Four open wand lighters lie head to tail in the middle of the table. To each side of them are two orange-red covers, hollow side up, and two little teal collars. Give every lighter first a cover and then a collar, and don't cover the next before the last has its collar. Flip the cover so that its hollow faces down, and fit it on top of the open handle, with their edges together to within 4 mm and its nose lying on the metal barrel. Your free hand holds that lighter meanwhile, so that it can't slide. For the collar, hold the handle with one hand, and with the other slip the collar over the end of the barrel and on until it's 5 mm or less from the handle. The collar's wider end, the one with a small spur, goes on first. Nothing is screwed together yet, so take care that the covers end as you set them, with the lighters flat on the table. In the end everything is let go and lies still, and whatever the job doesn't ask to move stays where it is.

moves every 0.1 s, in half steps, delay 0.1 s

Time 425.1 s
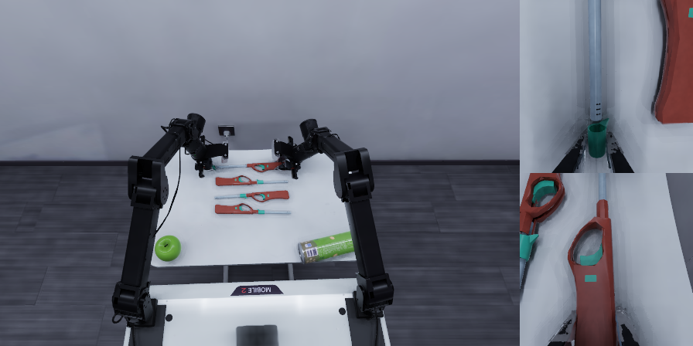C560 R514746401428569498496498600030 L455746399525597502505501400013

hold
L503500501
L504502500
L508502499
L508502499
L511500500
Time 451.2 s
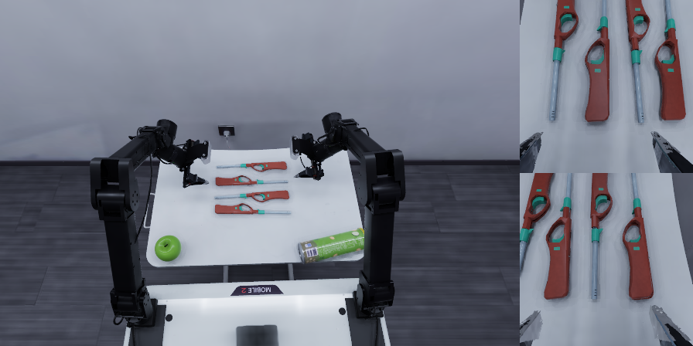C560 R529723387432574498496499600085 L457725383565576503505499400085

L504492500
L503496501
hold
hold
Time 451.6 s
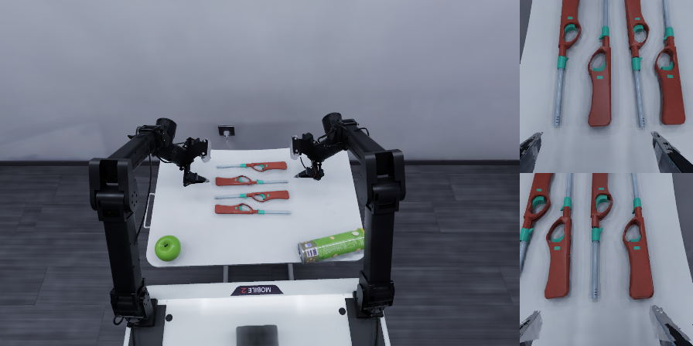C560 R529723387432574498496499600085 L457724384567574503505500400085

hold
hold
hold
hold
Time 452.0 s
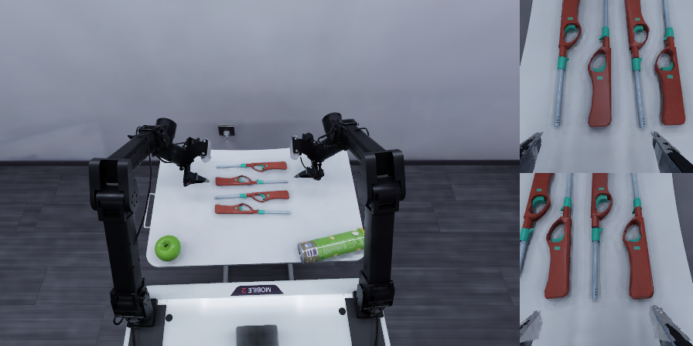C560 R529723387432574498496499600085 L457723384567574503505501400085

hold
hold
hold
hold
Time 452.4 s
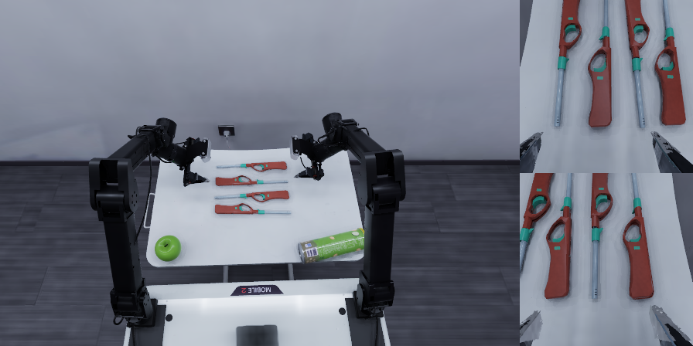C560 R529723387432574498496499600085 L457723384567574504505501400085

hold
hold
hold
hold
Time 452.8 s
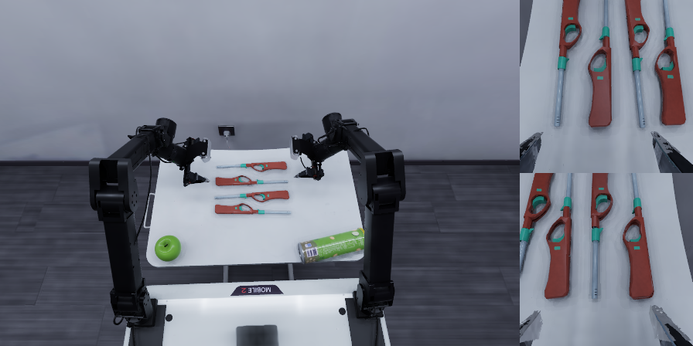C560 R529723387432574498496499600085 L457723384567574504505501400085

done
